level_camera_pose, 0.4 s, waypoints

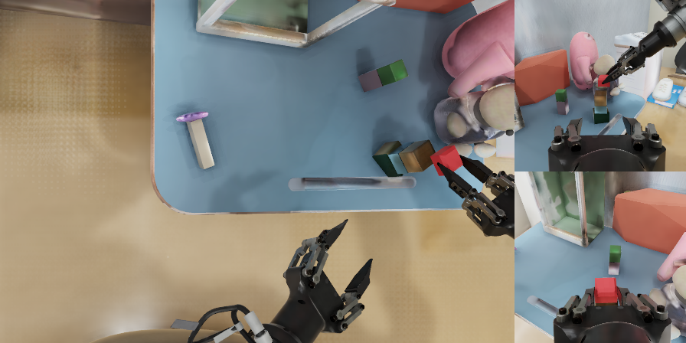R 548 574 50, -37 64 67, 87 -1 49, 31. L 369 555 -59, 76 34 55, 59 0 -81, 61. Camera 716, 39 92 5, 92 -39 0
R637644263463564567587499549031 L592639235576534555559500419061

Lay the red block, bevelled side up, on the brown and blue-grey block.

R636646265460564566586500552020 L592639235576534555559500419062
